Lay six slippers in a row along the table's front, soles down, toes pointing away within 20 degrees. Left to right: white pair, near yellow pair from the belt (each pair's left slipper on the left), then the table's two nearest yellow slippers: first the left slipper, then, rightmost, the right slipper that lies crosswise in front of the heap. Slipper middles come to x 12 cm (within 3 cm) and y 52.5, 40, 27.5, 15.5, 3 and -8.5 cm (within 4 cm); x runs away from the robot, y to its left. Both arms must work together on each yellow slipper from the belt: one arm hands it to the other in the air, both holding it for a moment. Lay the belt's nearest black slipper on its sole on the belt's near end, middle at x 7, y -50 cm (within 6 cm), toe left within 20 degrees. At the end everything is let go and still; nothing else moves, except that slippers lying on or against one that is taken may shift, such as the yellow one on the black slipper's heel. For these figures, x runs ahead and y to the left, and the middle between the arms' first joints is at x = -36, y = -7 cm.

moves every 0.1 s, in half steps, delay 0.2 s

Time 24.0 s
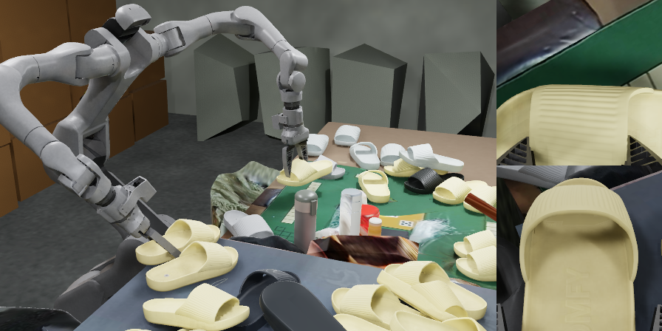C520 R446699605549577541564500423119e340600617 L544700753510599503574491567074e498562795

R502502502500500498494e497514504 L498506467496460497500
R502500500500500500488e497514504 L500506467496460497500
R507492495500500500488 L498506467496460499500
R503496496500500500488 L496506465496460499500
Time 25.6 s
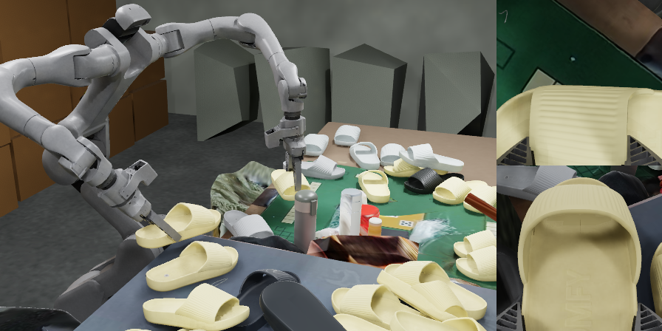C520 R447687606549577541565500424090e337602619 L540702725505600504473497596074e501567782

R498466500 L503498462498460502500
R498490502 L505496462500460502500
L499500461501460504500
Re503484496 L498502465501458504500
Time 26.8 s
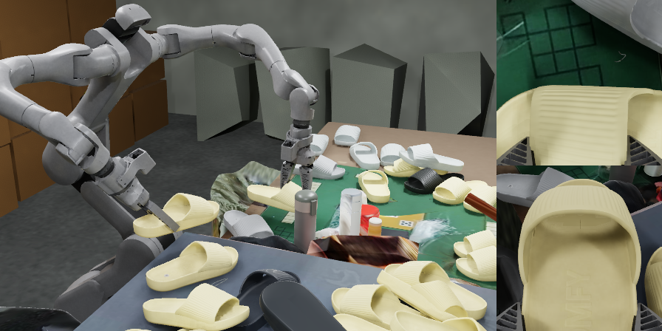C520 R446680606549577541564500423090e336599619 L539703705494600503415494552074e500573761

Re503484496 L496538499
R496504501 L496536501
L498530502
L498526500
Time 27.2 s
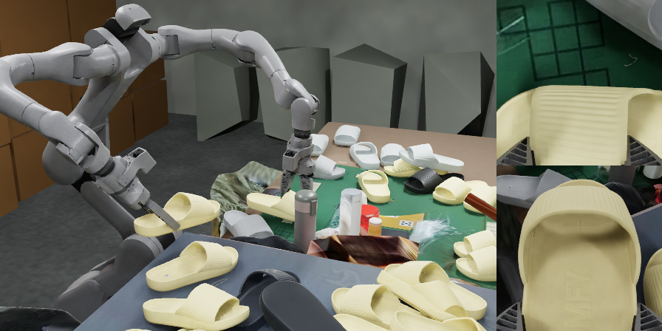C520 R447680606549577541564500423090e336597618 L539712704493600503413493548074e500579756

L500524500
L500514500
L500510500
L500512500
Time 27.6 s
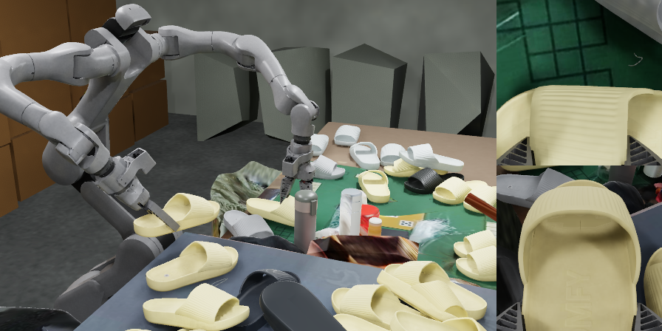C520 R447680606549577541564500423090e336597618 L539716704493600503413492548074e500582755

Re503486496 L500514500
Re503486496 L500510500
R493508503 L500508500
R498504502 L502510500
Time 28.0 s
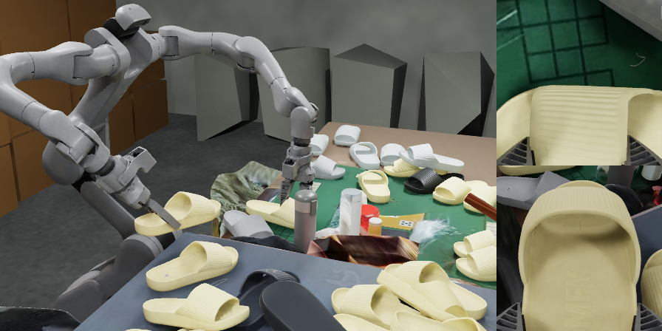C520 R447679605549577541564499423090e336595618 L539718704493600503413492548074e499584755

L502510500500500498526e496498489
L500508500500500498526e495496491
L499500494498500500516
L497500495
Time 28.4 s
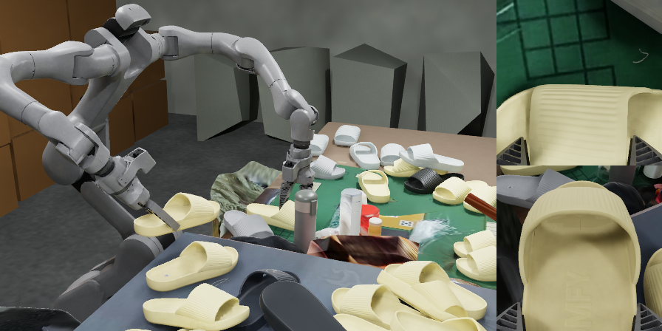C520 R447680606549577541564500423089e336595618 L539720705494600504413493548090e499584754

L496500497
L496500497
L499498496
L499498496
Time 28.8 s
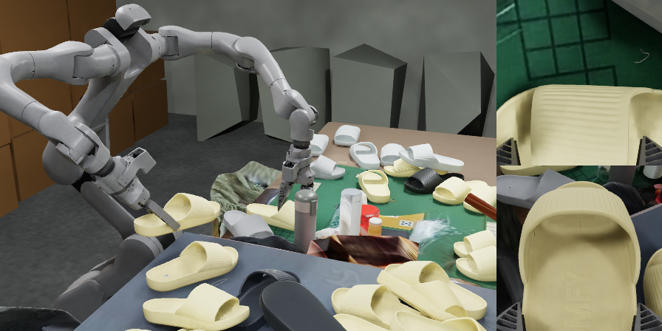C520 R447680606549577541564500423089e336595618 L539720705494600503413493548099e499584754

L499500496
L497500495
L496500497
L496500497
L497500495
L499498496
hold
hold
hold
L498500498
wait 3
R518492515502496498500
R535486533505492495500
R551486545505490493500 L500476498
R556488550506488491500 L500454498
R558494553506488491500 L504436499
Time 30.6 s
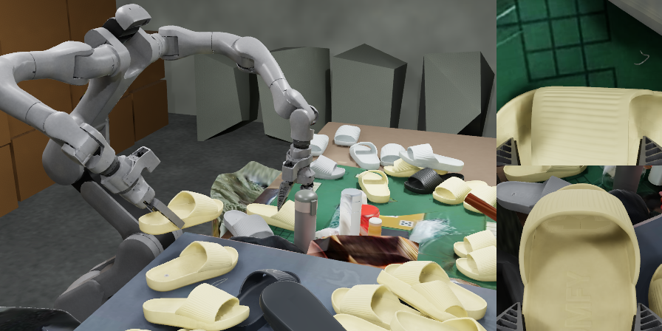C520 R451679610549575544566501425089e338595617 L539719704494600503413493548099e499583754

R558494551504490490500 L508430501
R558494551504492490500 L508428503502496500500
R557494555504490490500 L507428507502492500500
R557496557503490492500 L508430510500488500519
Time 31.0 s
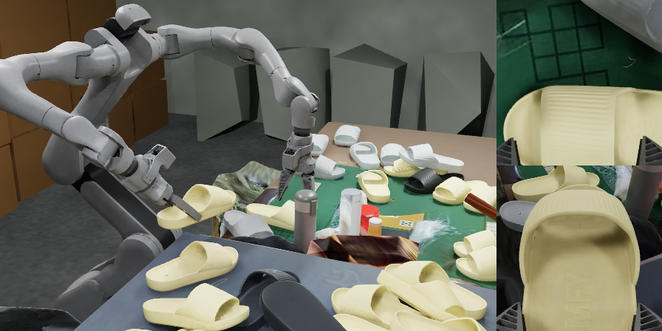C520 R461679619549571550571500430089e344597614 L539708703493600503413493548099e499576756

R557496557503492492500 L510428514500484502519
R553496556501494492500 L513430519500478502510
R551498556501494492500 L513430520500472502500
R551498556503496494500 L510432524500468502500
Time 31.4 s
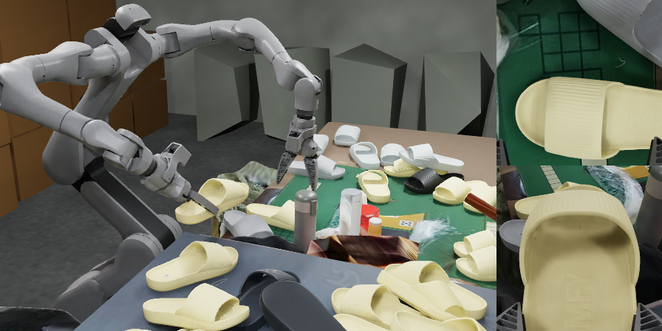C520 R471679630550568554574498433089e350599612 L541694705491600502409491540116e498567759

R551498556501496494500 L510432524500464502500
R549500555501496494500 L508436524500462500500e489458516
R549500557 L504438521500462500500e487458516
R547500557499498496500 L506442521500462498500
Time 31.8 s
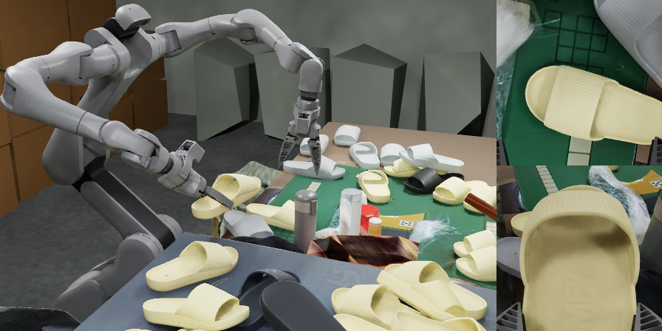C520 R481680640552565555576495435089e356601610 L542681708489599498402490519117e497560764

R573474549496498489500 L501446518501460496500
R589460550495500485500e536548490 L495454515501460496500
R592460557495502485500e543546487 L491458515499462496500
R594460563493502484500e549542486 L487464514499464494500
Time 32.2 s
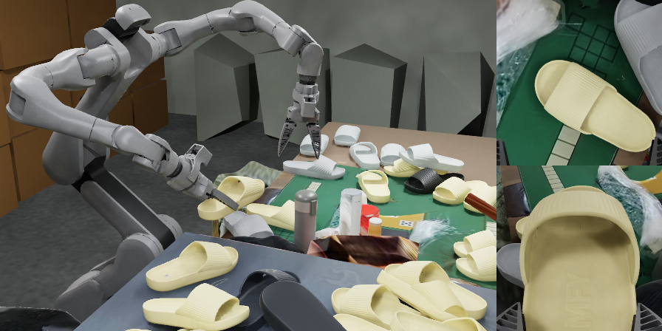C520 R484686651550566557576498435089e359607610 L542669711491599495401491491117e496554768

R594458563493502484500e555536485 L483470515501464494500e485464518
R594456565493504484500e560534484 L481480515501468494500e477456504
R592456567491504484500e562564497 L493470505500470490500e476456508
R588458568490506486500e567590512 L494470499498472489500
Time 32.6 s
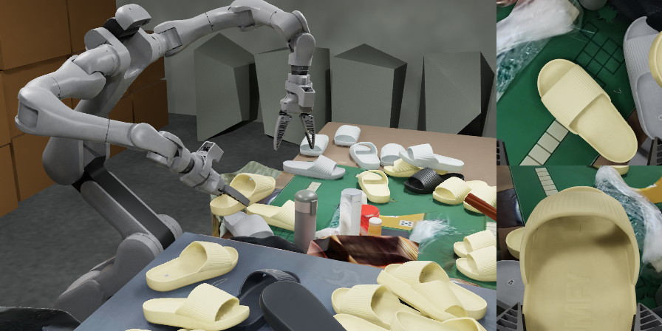C520 R492687660552566555575495435089e364613609 L538664711495599491405492470117e495550773

R586456568490506486500e571600523 L492476499498474489500
R574458564494506489500 L485482495496472487500e460442507
R557474557495506493500 L482482489495472485500e452432506
R539478533495504493500 L496476489496484487500
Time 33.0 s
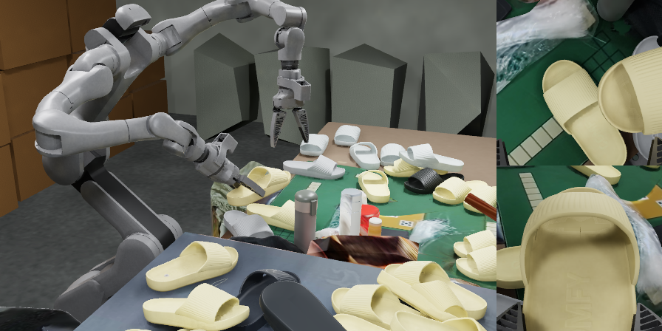C520 R504686673557566549572488432089e374628610 L535660711502599490412496452117e491544775

R534480528495504493500 L495488491497490491500
R529492530494504497500 L491504494499488494500
R529488533496504497500 L489504494499488494500
R525484519497504495500 L492502497499492496500
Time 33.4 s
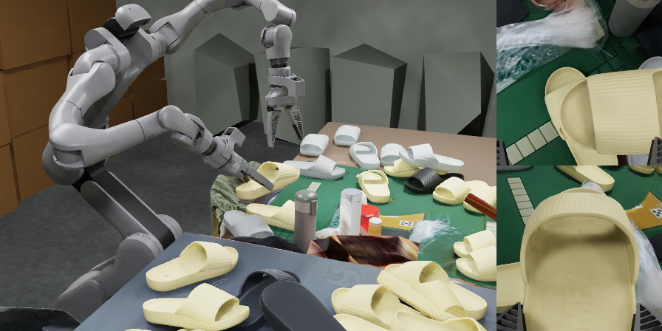C520 R511685682560567544569484429089e385638615 L532658709510599487421500439117e484534776

R520488516 L496506499
R518492515498502498500 L498508500500498498500
R516492513496504497500 L498510502
R514492511 L497508504500498498500
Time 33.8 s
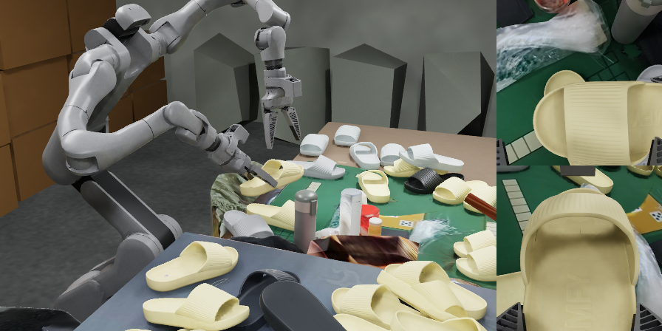C520 R515684687561567541567483428089e391642619 L530658707514598487424502435117e483532777

R513492508 L499508504
R513492506 L501508504
R511494504498502498500 L501510504
R510494502 L499508504
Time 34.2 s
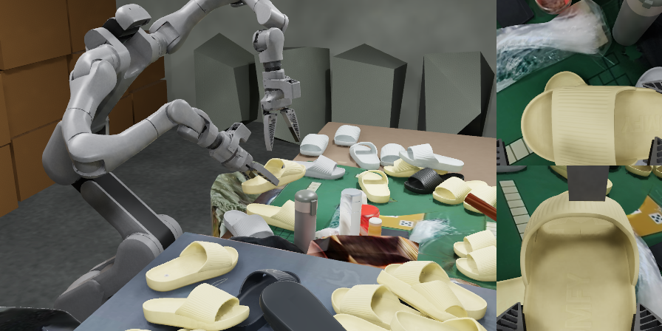C520 R516684690562567540567481428089e395645621 L530659707515598486425502434117e483532777

R510494504498502500500e515492495 L501506506
R511494504e519490493 L501506506
R513490496 L501506506
R507492495 L501504506
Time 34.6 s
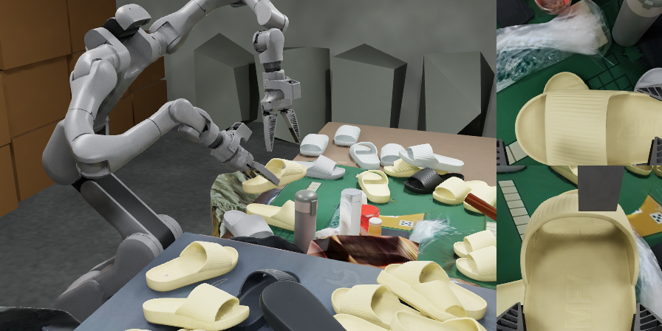C520 R517684691562568539566481427089e397645622 L530660706515598486425502434117e483532777

R502496498 L501504506
R504496499 L501504506
R504496499 L501504506
R504494499 L501504506
R505494497 L501502504
R505494497
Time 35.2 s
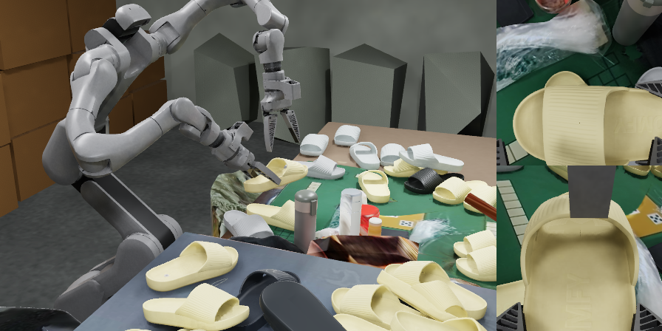C520 R518684691563568538566481427089e398645621 L530660707515598486425502434117e483533777

R504494499
R504494499
R504496499
R504494499
R504494499
R505494497
R504494499
R504494499
R504494499
R504494499
R504494499
R502496498
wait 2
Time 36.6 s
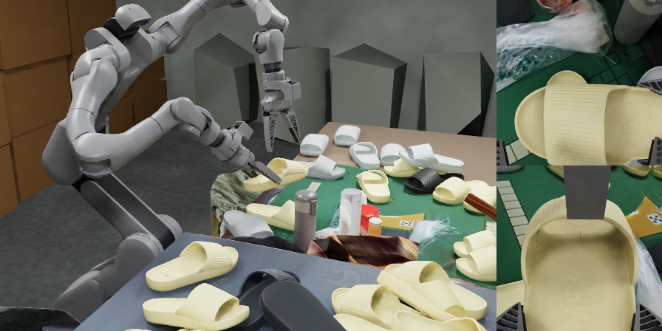C520 R518683691563568538566480427088e398644621 L530660707515598487425502434117e483533776

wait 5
L501528496
L501550492499500504500
L499540492
L504534490
L506534489
L504532490
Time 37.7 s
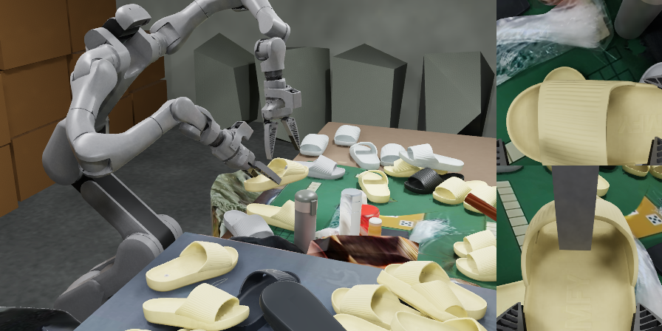C520 R518683691563568538565480427088e398644621 L530667707513598487425502434117e486536775

L503526492498500502494e516520503
L503520492498500500494e513518504
L501516492498498500488
L501510492498498500488
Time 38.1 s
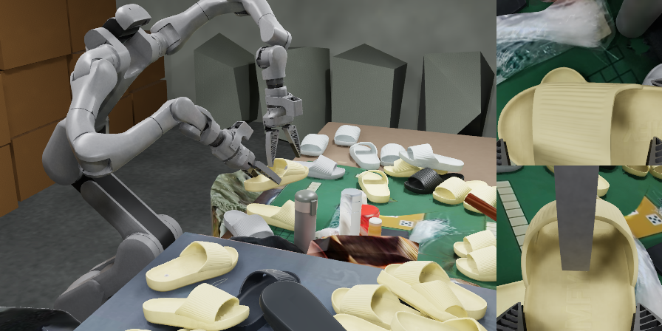C520 R518683691563568538565480427088e398644621 L531673706513598487424502434112e488540774

L501508492498500502492
L501508492
L501508492
L499504494
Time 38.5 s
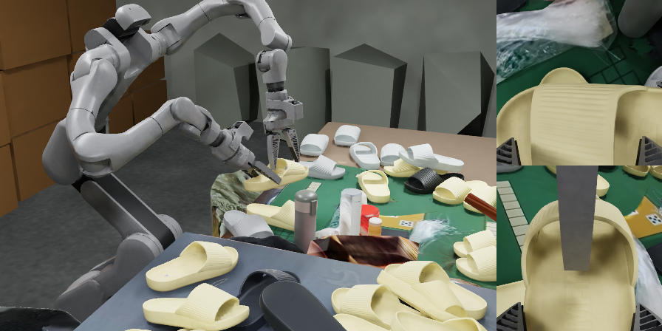C520 R518683691563568538565480427088e398644621 L532676706513598487425501434098e490542774

L499504492
L501506492
L501504492
L501500492498500500494
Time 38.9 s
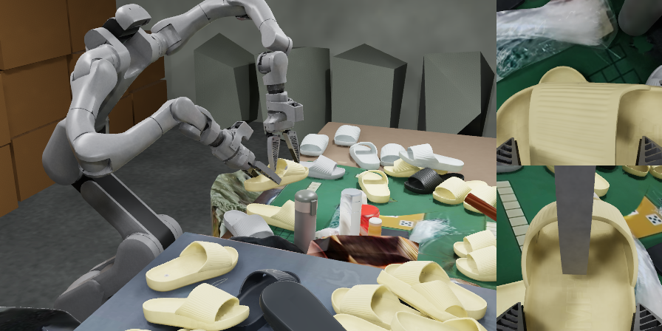C520 R518683691563568538565480427088e398644621 L532677706513598487425501434098e490543773

L501498492498500500494
L501498492498500500488
L499498492498500500488
L499498492498498500488
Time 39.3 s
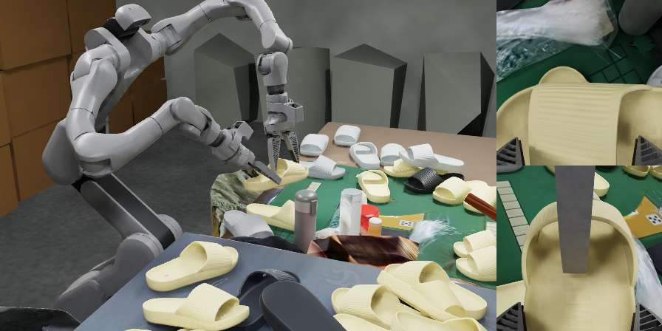C520 R518683691563568538565480427088e398644621 L532678706513598487425501434092e491543773

L499498494498500500488
L497498493498500500488
L495498493498500502488
L493498493498500502488
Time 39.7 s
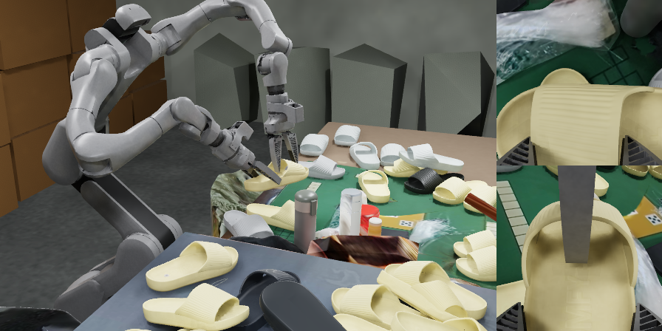C520 R518683691563568538565480427088e398644621 L533678706514598487425502434070e491543773

L493498493497500504488
L493498493497500504494
L493498493498498502494
L493498493498498502494
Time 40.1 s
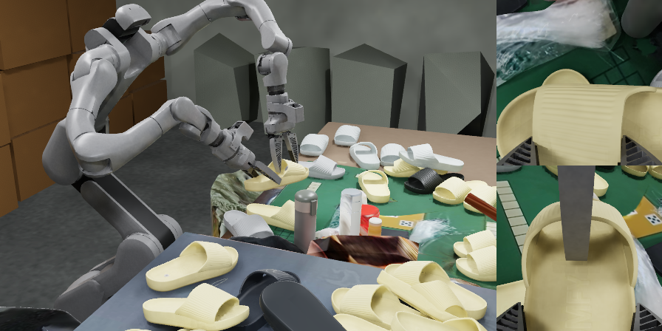C520 R518683690563568538565480427088e398644621 L533678706514598487424502434067e491543773

L493498493498500502504
L493498493
L493498493
L493498493
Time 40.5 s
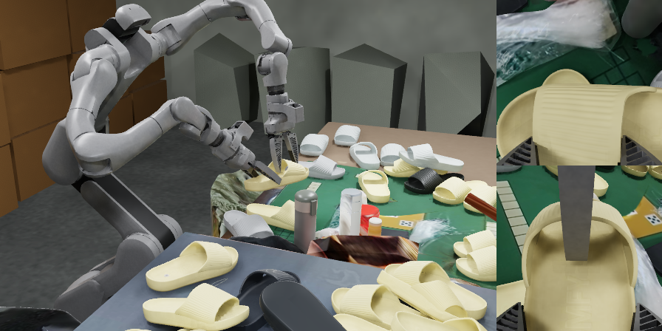C520 R518683690563568538565480427088e398644621 L533678706514598487425502434067e491543773

L493498493
L493498493
L493498493
R500502502500500500521 L493498493
R500502502500500500521 L493498493
R500502500500500500514 L495498495
L500498498
hold
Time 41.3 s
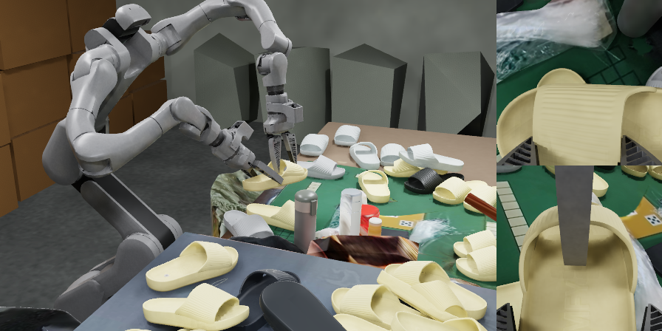C520 R518683691563567538565480427106e398644621 L532678705513598486424501435067e491543773

L502498498
L502498498
R483488491
R469472482
R456464474 L513512517502508498500
R448466471 L524526537505518497500
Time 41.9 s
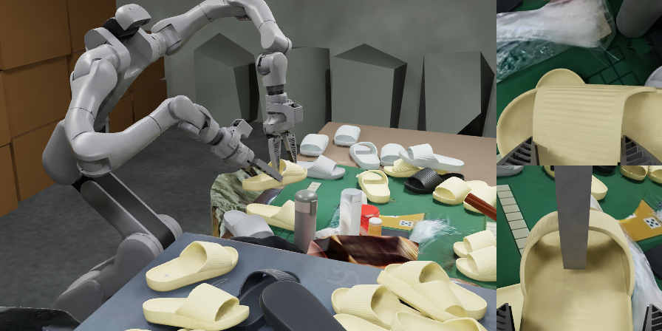C520 R518681690564567538565480427107e397644621 L531678705513598486424501434067e491543774

R455482456488492510500e493432450 L524534557509526497500
R464500441478484519500e519408440 L521534563510530500500
R491486415473482516511 L519534566512532500500
R502484409471482515511 L519532564510532500500
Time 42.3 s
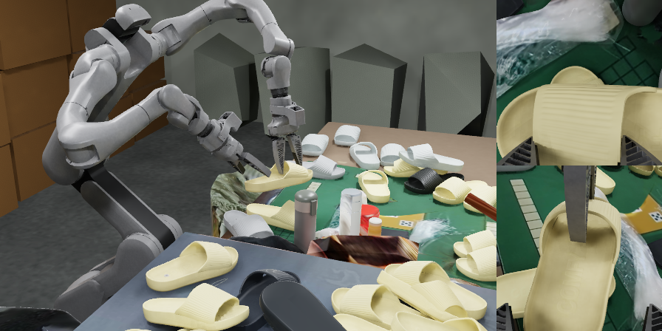C520 R507676685558572539570481431107e394635613 L537682711514598487416505446067e492545776

R503486411473480516507 L517528564510532502500e514526535
R505480414473480516500 L517528568511530504500e513526533
R508476418475478514500 L516530570511528504500
R508476422477476516500 L520528571510530504500
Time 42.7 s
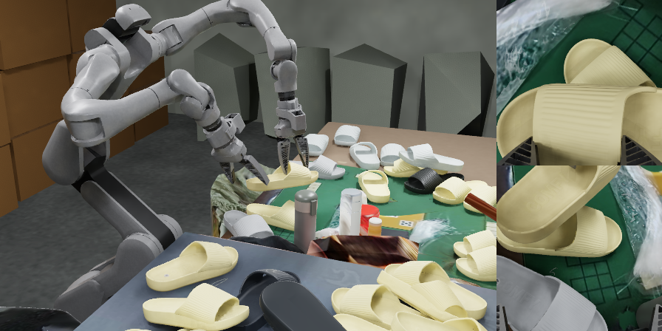C520 R503678671542584534581482445116e400621606 L541686721513599490406509466067e494549781

R507476424479476517500 L521524563507530505500
R507476428481476515500 L524518557507530505500
R503482427481474517500 L530516558507530505500
R500486429483474517500e536418494 L530514558505528505500
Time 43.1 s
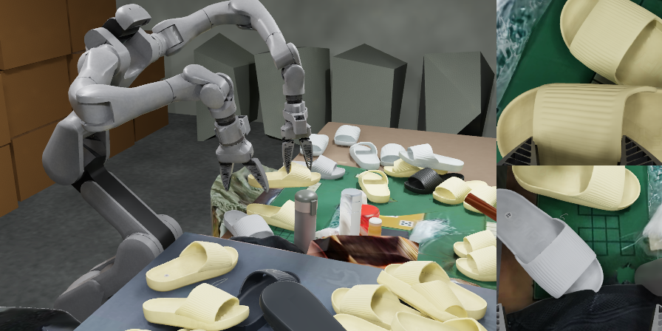C520 R500677654521595524593488465117e408609604 L546693736507600495401507491067e496552785

R505476428483472515500 L532514558505528505500e507520516
R518456422484472511500 L533516557505528507500e510526514
R517456426484472509500 L528522560505526509500
R515460427484472509500 L527524564505526509500
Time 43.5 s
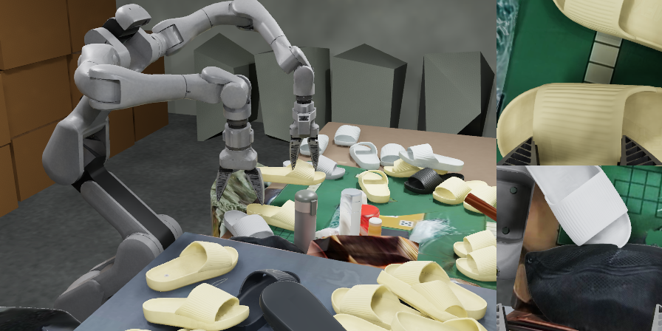C520 R495681640500599515599502484117e414596604 L552695748503600498401503513067e496554786

R506468430488470512500 L528528558503526509500
R504470430487468514500 L526536557502524511500
R500472431487468514500e545422534 L513554539503514507500
R497474435490466512500 L503568519504504503500
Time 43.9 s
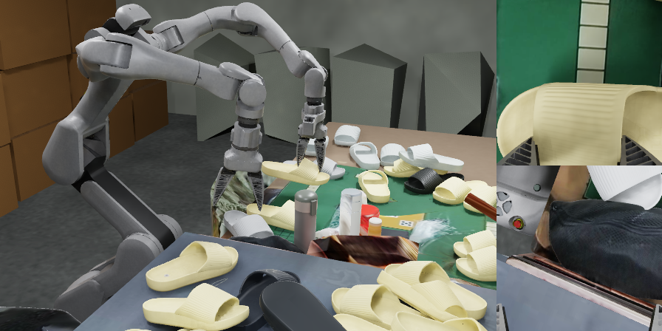C520 R493678624486599505599514503117e422578607 L558699759496600500405496531067e499561787

R497476435490466510500 L499564508
R489484437492466513500 L499556504e511544498
R484486438492466513500 L499544504e508534501
R484488438494468511500 L496538513
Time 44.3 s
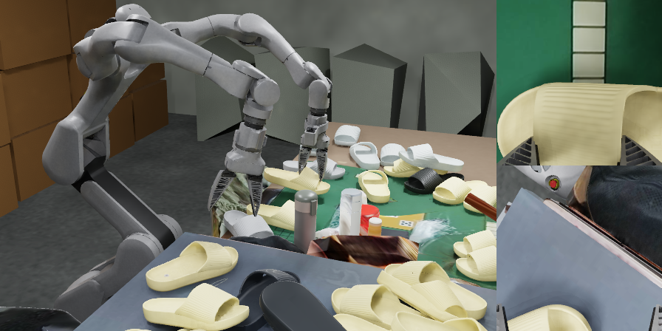C520 R490676612477597495595524522117e428569612 L559709762494600501406494535067e502569784

R491490460495480505500 L500522512
R489496468497482506500 L501514506
R486496465497480506500e508484512 L504512503
R484498463497482506500e510482512 L504512503
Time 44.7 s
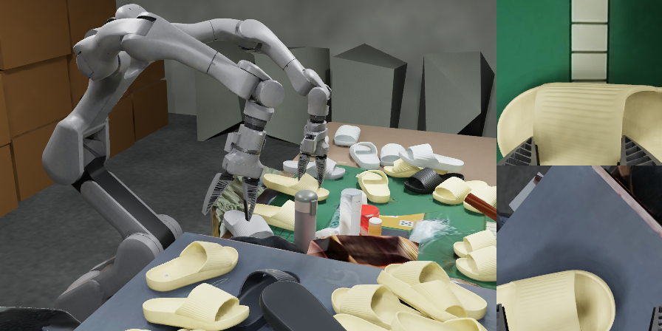C520 R486674600471595486586532540117e432566615 L559716762494600501406493535067e503574784

R501490482498488502500 L502508502
R501494484498490502500 L502508502
R495498481498490502500 L502508502
R495502483500492500500 L502508500
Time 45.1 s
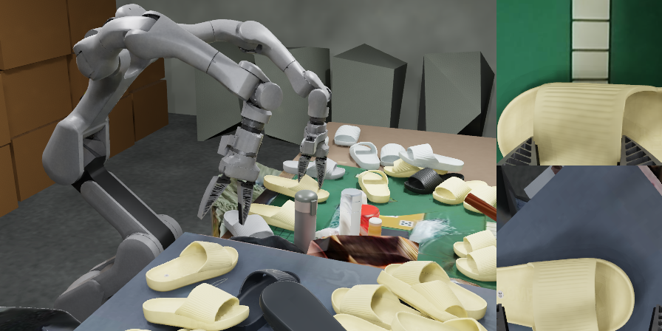C520 R483674594469593481580536549117e433565616 L559717762494600502406493535067e503575784

R496502487500494500500 L502506500
R496502489e503490505 L502504500500502500527
R495502491500496500500e505490507 L504504503500502500527
R503498494 L502504502500500500516
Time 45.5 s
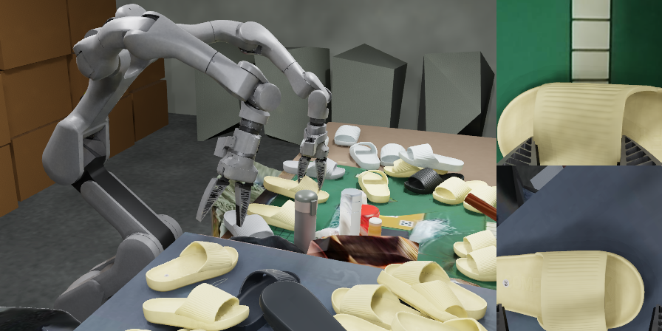C520 R481675591470593479577537552117e433565616 L559718762494600502406493535072e503576783

R503496494498496500500 L499504504
R501500492 L499504504
R501504494 L499504504
R499502496 L501502504
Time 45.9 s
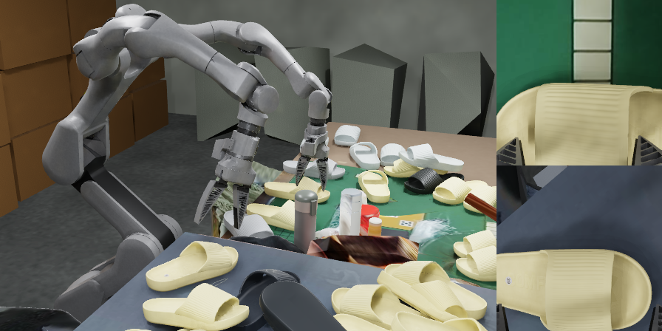C520 R481675590470593478575537554117e433564616 L559719762494600501407494535092e503577783

L501502504
L501502504
hold
hold
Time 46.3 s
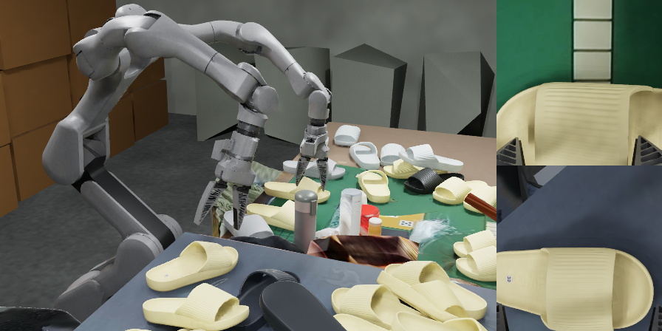C520 R481676589470593478575538554117e433564616 L559719762494600501407494535092e503577783

hold
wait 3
L500478500
L502456500
L506438503
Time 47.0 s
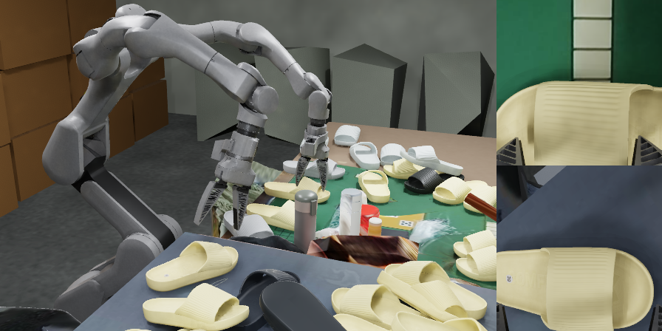C520 R481676589470593478575537554117e433564616 L559719763494600501407494535092e503577783

L505432505
L488448486498494498500
L469466470496488497500
L454484461496484499500
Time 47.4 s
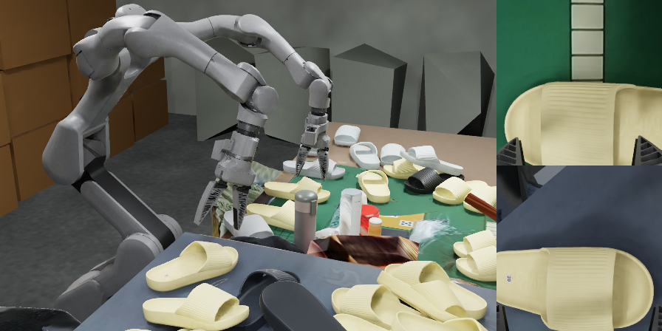C520 R481676589470593478575537554117e433564616 L558708761493600501407494535092e501569786

L452494461496482499500
L451500457494482499528e492490531
L451502457494482499528e494496532
L445508464496482499515
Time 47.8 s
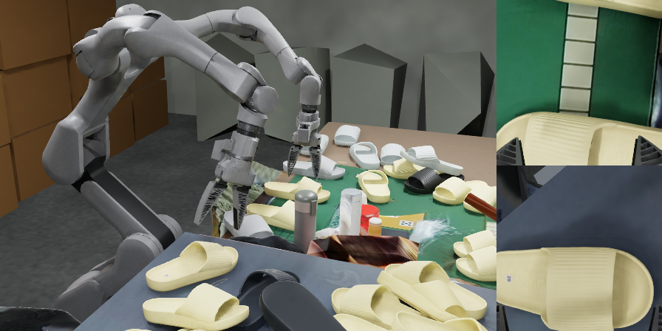C520 R481676589470593478575537554117e433564616 L550705753494600496403496525098e499563790

L446510462496482499500
L446506460496482499500
L446508462498482502500
L446510462498484502500
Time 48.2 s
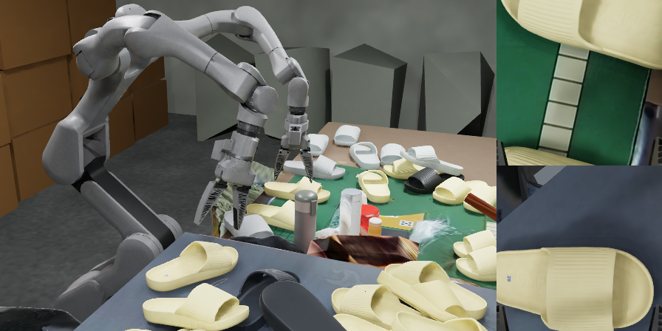C520 R481676589470593478575537554117e433564616 L540705743497600491401498513119e498562794

L446510462498484500500
L446510462498484500500e504524511
L445510464500484502500e506530509
L440516469500482502500
